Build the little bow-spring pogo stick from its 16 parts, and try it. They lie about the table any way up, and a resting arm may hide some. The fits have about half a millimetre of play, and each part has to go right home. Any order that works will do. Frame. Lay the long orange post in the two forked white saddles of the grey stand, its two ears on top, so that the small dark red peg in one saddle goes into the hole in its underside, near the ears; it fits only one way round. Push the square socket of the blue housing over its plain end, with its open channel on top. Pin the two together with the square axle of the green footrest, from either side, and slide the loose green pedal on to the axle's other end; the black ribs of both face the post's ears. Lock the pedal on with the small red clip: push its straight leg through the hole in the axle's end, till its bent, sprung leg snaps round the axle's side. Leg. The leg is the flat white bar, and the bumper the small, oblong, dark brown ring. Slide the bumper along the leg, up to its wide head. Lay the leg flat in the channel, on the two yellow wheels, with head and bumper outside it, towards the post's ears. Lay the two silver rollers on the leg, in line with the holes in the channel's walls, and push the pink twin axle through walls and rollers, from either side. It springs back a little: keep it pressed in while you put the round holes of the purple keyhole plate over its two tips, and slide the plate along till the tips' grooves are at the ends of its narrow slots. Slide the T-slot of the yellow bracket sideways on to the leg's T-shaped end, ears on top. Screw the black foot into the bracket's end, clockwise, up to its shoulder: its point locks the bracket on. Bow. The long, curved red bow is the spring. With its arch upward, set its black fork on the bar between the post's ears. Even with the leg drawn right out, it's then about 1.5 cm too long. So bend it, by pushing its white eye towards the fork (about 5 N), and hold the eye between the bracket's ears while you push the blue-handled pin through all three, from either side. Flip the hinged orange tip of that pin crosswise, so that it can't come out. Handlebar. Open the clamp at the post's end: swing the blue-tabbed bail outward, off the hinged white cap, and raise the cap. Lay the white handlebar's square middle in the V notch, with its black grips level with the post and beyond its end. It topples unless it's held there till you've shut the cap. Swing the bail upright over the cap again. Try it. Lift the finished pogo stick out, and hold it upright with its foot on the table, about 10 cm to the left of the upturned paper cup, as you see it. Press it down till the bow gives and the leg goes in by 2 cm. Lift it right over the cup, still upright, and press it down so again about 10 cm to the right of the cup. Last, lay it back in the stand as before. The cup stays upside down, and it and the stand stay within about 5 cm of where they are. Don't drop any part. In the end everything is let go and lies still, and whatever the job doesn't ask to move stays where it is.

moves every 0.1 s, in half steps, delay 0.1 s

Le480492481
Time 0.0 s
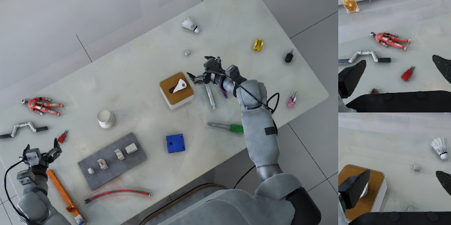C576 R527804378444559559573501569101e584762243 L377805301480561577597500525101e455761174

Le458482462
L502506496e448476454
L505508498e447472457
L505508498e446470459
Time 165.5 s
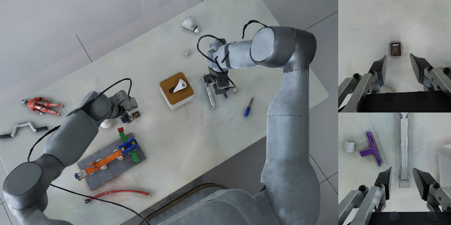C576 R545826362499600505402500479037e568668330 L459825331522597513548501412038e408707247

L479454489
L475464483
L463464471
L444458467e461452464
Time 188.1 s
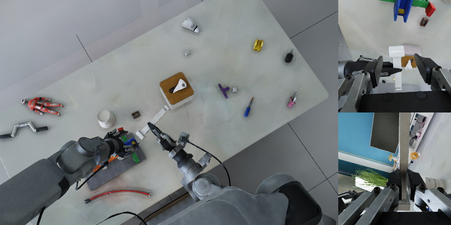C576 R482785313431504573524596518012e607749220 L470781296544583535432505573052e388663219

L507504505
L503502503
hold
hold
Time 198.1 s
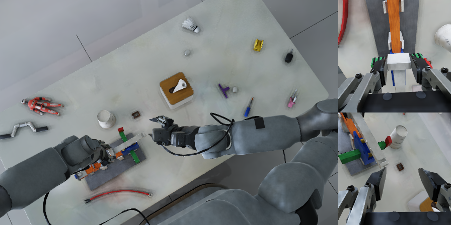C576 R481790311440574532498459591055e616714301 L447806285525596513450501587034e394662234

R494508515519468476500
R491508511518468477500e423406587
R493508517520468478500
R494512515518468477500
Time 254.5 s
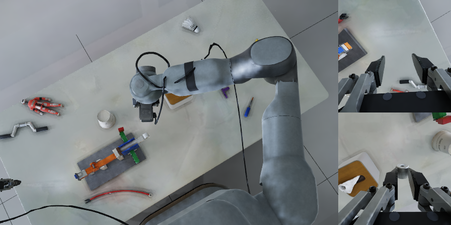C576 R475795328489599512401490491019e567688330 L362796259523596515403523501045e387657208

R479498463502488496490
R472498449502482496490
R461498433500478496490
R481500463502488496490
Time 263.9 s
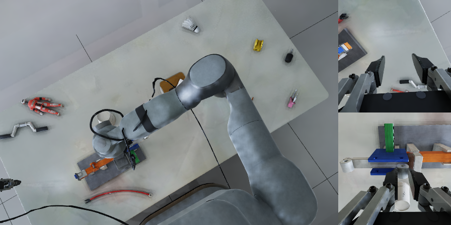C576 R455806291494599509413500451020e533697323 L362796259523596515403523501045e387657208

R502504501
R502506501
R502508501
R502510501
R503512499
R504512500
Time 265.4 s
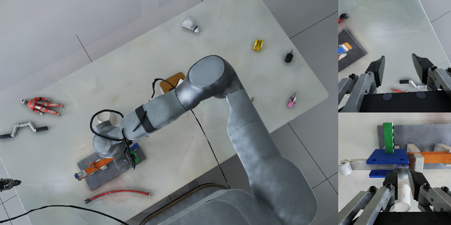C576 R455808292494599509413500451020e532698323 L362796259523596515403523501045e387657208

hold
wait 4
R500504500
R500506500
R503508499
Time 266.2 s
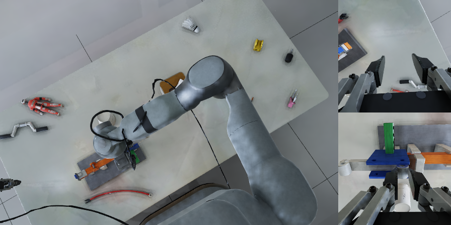C576 R455809292494599509413500451020e532698323 L362796259523596515403523501045e387657208

R503508499
R500508500
R500508500
R500506500e503514497
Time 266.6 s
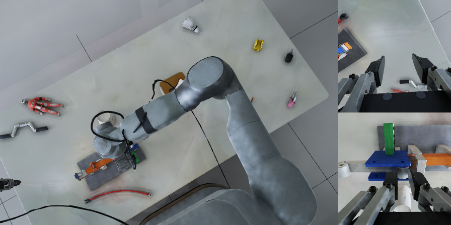C576 R455810291494599509413500451020e532699323 L362796259523596515403523501045e387657208

Re505512498
hold
hold
hold
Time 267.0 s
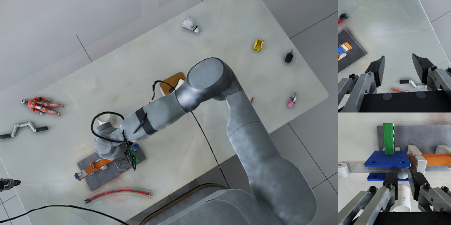C576 R455810291494599510413500451020e532700322 L362796259523596515403523501045e387657208

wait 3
R500500500
R500500500498500499515
R500500500498500499515
R500500500500502500513
hold
hold
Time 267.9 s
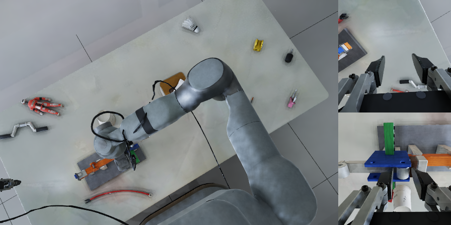C576 R455811292495599510413500451033e532700322 L362796259523596515403523501045e387657208

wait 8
R499496502
R500494500
R500492500
R497490501
R497486503
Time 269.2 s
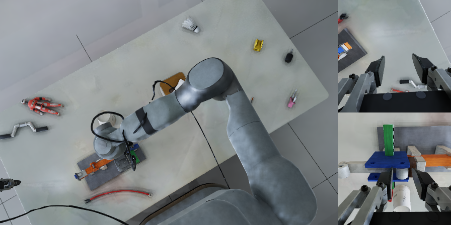C576 R455809291495599509413500451033e532700322 L362796259523596515403523501045e387657208

R498482504
R498480504
R498480504
R503472503
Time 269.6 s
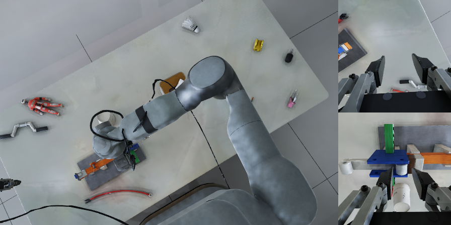C576 R455806291495599509413500451033e533698323 L362796259523596515403523501045e387657208

R508462508
R530474522496500498500
R550488535493500497500
R538498527
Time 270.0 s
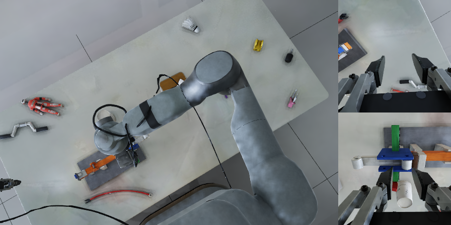C576 R461802295496600507413500451033e538695325 L362796259523596515403523501045e387657208

R534500521496500498500
R541502520494498498500e534476512
R547504531e536472513
R529502519
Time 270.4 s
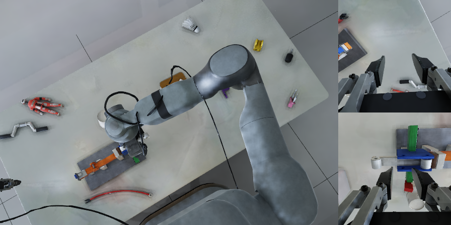C576 R468801299497600504413499452033e546692328 L362796259523596515403523501045e387657208

R525504513497500497500
R525502513
R526504520
R521504511499498497500
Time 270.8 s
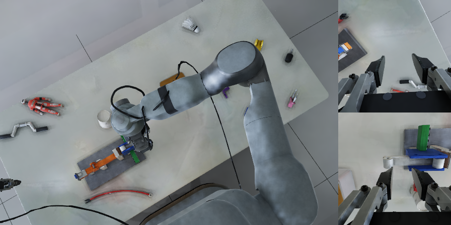C576 R472802302498600502412499452033e550690329 L362796259523596515403523501045e387657208

R519504511e506484502
R518502510e506482502
R519502512499500497500
R518502508
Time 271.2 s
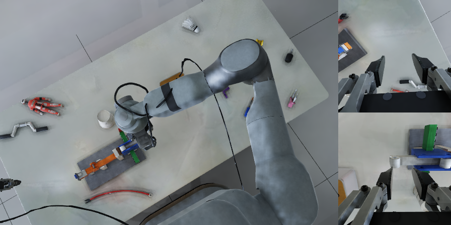C576 R475802303499600501413499451033e552688330 L362796259523596515403523501045e387657208

R515504511
R510504507
R507502503
R506502502
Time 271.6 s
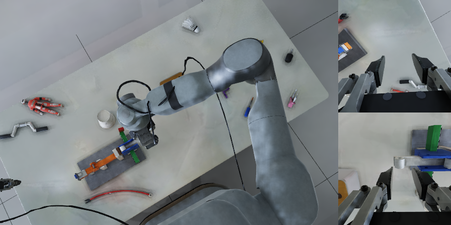C576 R476802304499600501413499451033e553688330 L362796259523596515403523501045e387657208

R506502502
R506502502
R506502502
R505502504
R505502504
R504502502
R504502502
R503502503
R503502503
hold
R503502503
R503502503
hold
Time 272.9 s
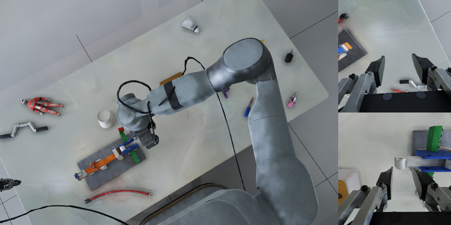C576 R477802304499600501413500451033e553688330 L362796259523596515403523501045e387657208

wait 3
R501514498
R501526498
R504522495
R502518494
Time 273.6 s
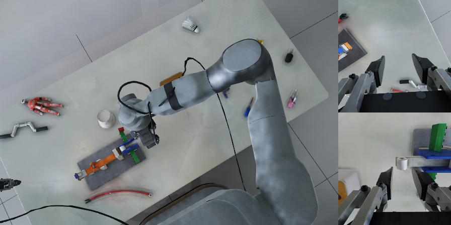C576 R477805305499600501413500451033e553689330 L362796259523596515403523501045e387657208

R499518497
R501516494
R500514496
R500516496
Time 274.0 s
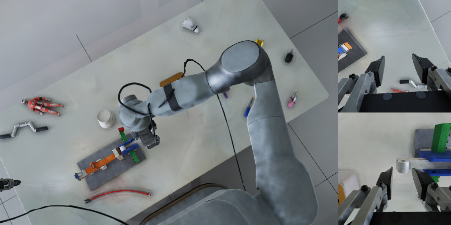C576 R477808305499600501413500451033e553691329 L362796259523596515403523501045e387657208

R500514496
R501514494
R500514496
R500512496
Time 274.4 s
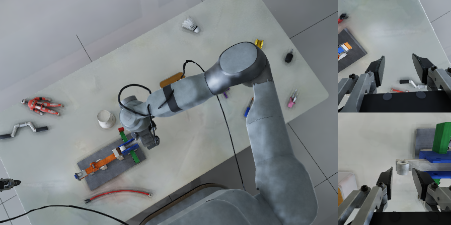C576 R477810305499600501413500451033e552692329 L362796259523596515403523501045e387657208

R500506496498500499467
R500504496498500499467
R501502494498500499478
R499502493498500499482
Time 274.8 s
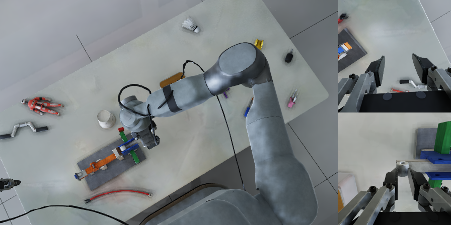C576 R477811305499600501413500451019e552692329 L362796259523596515403523501045e387657208

R499502493498500499482
R501502494498500499482
R501500494
R501500494
R500502496
R500502496
R500500496
R499500493
R499500493
R499500493
R498500495
R500500496
R500500496
R500500496
R500500496
R500492496
R499484497
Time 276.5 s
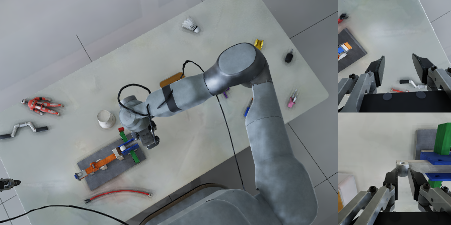C576 R478811304500600500413500451019e552692329 L362796259523596515403523501045e387657208

R496468500
R491452501
R474460491
R457474484
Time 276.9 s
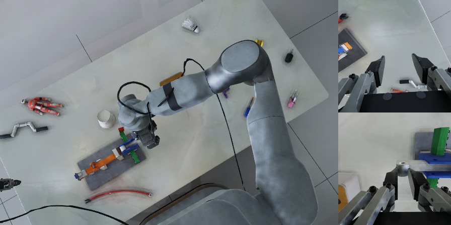C576 R477805304501600500413501452019e551690329 L362796259523596515403523501045e387657208

R467486486
R472492490
R472496490
R468498484
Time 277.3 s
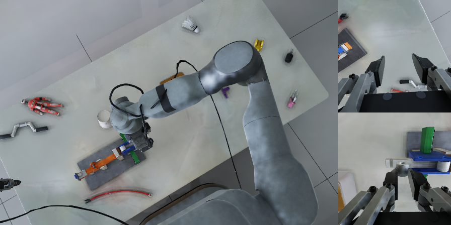C576 R471803300500600500413500451019e547690329 L362796259523596515403523501045e387657208

R474500489
R480498491
R483500493
R483504493
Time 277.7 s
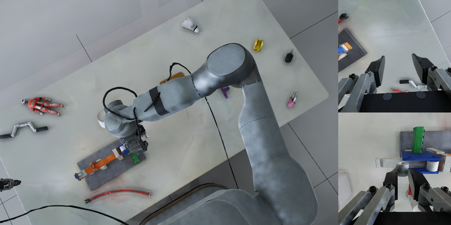C576 R468804299500600500413500451019e543691328 L362796259523596515403523501045e387657208

R483506493
R483506493
R487502494
R493498497
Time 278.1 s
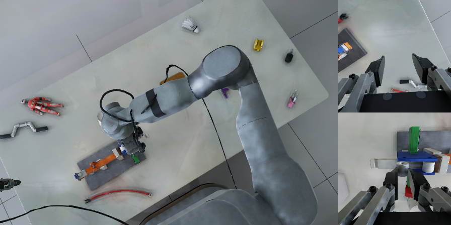C576 R466805297501600500413501451019e541692327 L362796259523596515403523501045e387657208

R494498499
R494498499
R494498499
R494498499
R494498498
R494498498
hold
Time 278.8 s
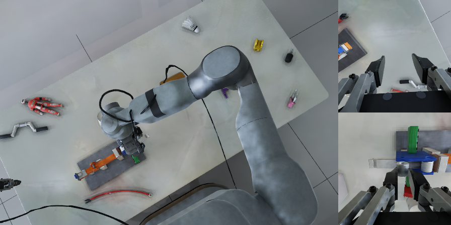C576 R465805298500600500413500451019e541692327 L362796259523596515403523501045e387657208

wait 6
R499500502
R498502506
R498504504
R499506502
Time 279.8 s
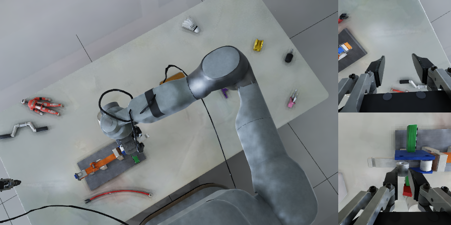C576 R465805298500600500412500452019e540692327 L362796259523596515403523501045e387657208

R501508498
R503508499
R503510499
R504512500
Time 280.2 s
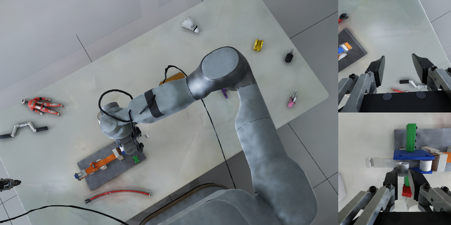C576 R464806298499600500412499452019e540693327 L362796259523596515403523501045e387657208

R506512501
R508512501
R506510501
R506506501
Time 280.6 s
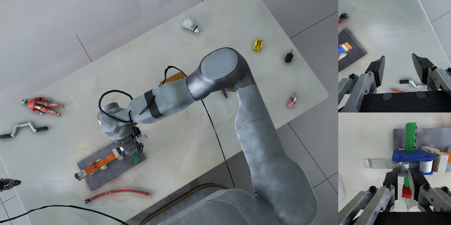C576 R464807298499600500412499452019e540694326 L362796259523596515403523501045e387657208

R506504501
R508504501
R508504501
R506502501
R504502502
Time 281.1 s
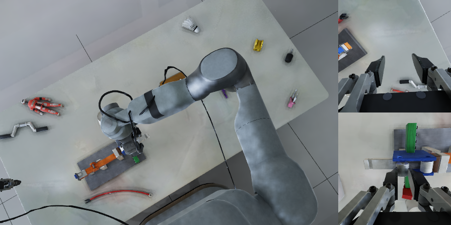C576 R464808298500600500413500452019e540694326 L362796259523596515403523501045e387657208

R504502502
R504502502
R504502500
R504502500e504508500
R504502500
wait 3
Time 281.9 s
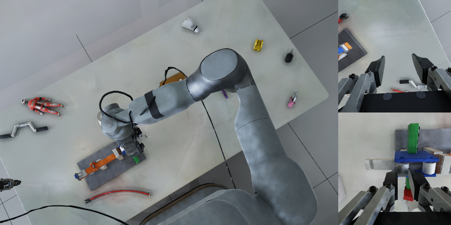C576 R465808298500600500413500451019e540695326 L362796259523596515403523501045e387657208

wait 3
R500504500
R500510500
R500512500
R502514501
R502510501
R502506501
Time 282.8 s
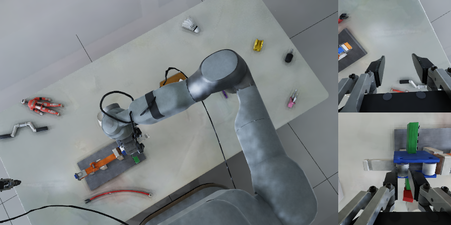C576 R464810298499600500412499452019e540696326 L362796259523596515403523501045e387657208

R502504501
R503504499
R504504500
R504504500
R504504500
R504504500
R504504502
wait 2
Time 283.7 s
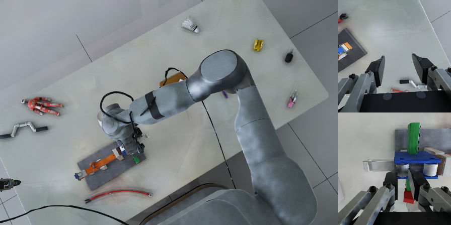C576 R465810298500600500413500451019e540696326 L362796259523596515403523501045e387657208

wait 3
R500500500500500500518
R500500500500500500518
R500500500500500500514
hold
hold
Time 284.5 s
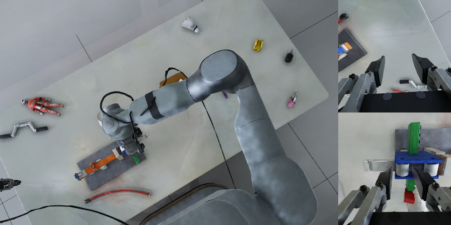C576 R465810298500600500413500451035e540696326 L362796259523596515403523501045e387657208

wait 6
R500496500
R500492500
R500484500
R498480499
R496474500
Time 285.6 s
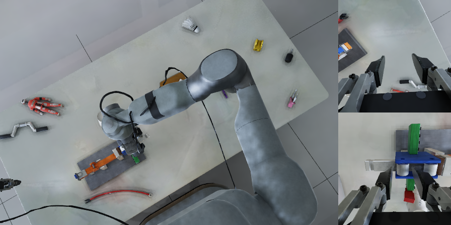C576 R465809298501600500413501451035e540694326 L362796259523596515403523501045e387657208

R494470499
R503460503501502503500
R511452505502504501500
R535464509504508502505
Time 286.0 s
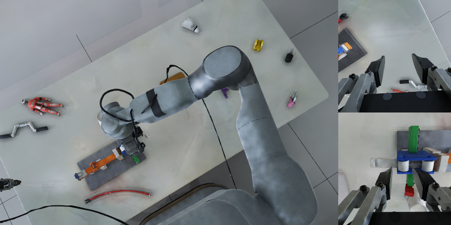C576 R467802298501600501412501452035e544691328 L362796259523596515403523501045e387657208

R554478510506510502505
R571488513506510501500
R546494505504506500500
R548496505503506499500e534474506
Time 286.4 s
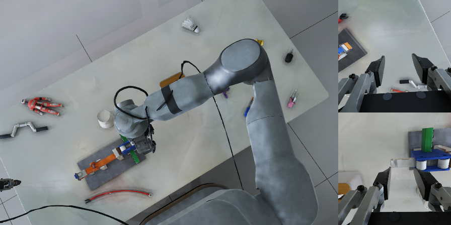C576 R478799301500600504409502459039e554687330 L362796259523596515403523501045e387657208

R561498511504508502500e547470507
R577498518506512501500
R551500507504506500500
R546500505503506499500
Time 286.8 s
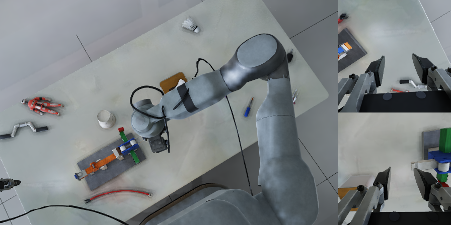C576 R489799303500600508407503464039e563684331 L362796259523596515403523501045e387657208

R560500513504510500500
R573502516506512501500
R548500505504506500500
R546502505503506499500e537486496
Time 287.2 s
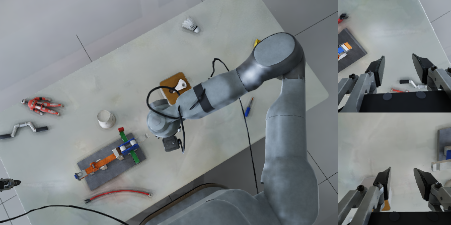C576 R501799306501599511405504470039e574682330 L362796259523596515403523501045e387657208

R560502513504510500500
R576504515506512501500
R548502505504506502500
R546502505503506499500
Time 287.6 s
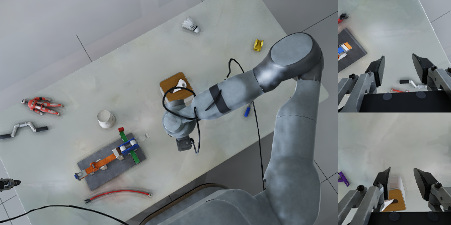C576 R512800308501599514403505477039e584680328 L362796259523596515403523501045e387657208

R557502514504510500500
R574504515504512500500
R548502505504508502500
R546502505504508500500
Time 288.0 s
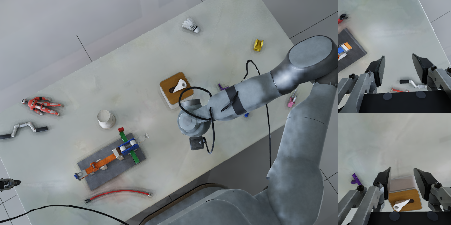C576 R523801311502598517402505483039e595679325 L362796259523596515403523501045e387657208

R558504512504510500500
R575506513504512500500
R547502507502508501500
R546502505502508501500
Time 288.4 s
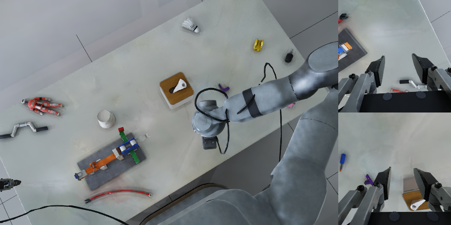C576 R535802313503598520401505490039e605678320 L362796259523596515403523501045e387657208

R557504514506510501500
R574508510505512498500
R546504505503508499500
R545504506502508501500
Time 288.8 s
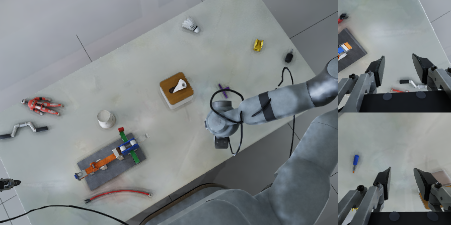C576 R546803316505597523400506497039e616678313 L362796259523596515403523501045e387657208

R557504514506510502500
R575508513506512501500
R546504505503506499500
R545504506503508499500
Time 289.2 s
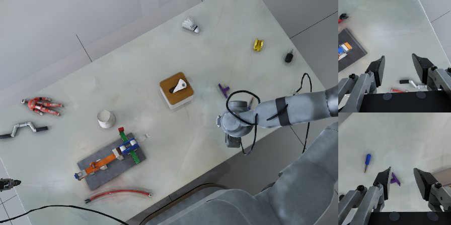C576 R558804318506596526400505503039e626677303 L362796259523596515403523501045e387657208

R559504515504510500500
R575510513504512500500
R545506511504508502500
R548506510504510500500
